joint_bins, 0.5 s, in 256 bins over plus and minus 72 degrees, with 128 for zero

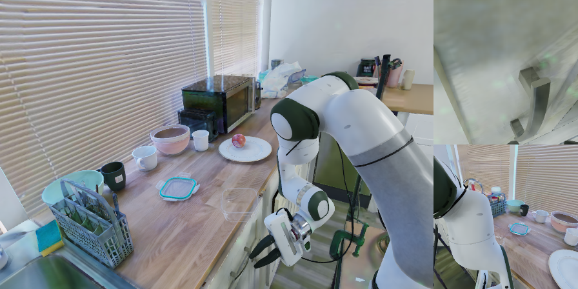R joints -15 44 -26 -142 88 89 -29, 359 -35 101, 52 82 -25, -40 -2 -92, 37. Camera 193 469 813, 44 -77 -46, -88 -47 -5

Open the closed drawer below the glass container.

129 128 131 128 131 129 128 107
